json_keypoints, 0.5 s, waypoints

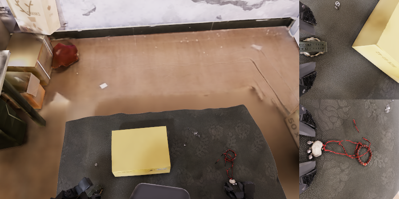R 237 -442 14, 68 -3 -73, -4 -100 0, 51. L 251 305 66, 28 -41 -87, -82 -57 0, 55. Camera 50 28 1379, 48 -3 -88, -7 -100 0
{"right": {"points": [154.6, -438.7, 101.5, 238.0, -406.5, 14.0, 235.2, -477.3, 14.0]}, "left": {"points": [216.6, 354.8, 169.9, 219.8, 283.9, 66.1, 281.6, 326.6, 66.0]}}

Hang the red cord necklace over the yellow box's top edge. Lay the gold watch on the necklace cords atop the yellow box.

{"right": {"points": [159.9, -438.6, 97.1, 243.1, -417.5, 9.8, 241.4, -465.9, 9.9]}, "left": {"points": [218.6, 351.8, 165.6, 238.6, 292.7, 61.6, 267.4, 312.6, 61.8]}}
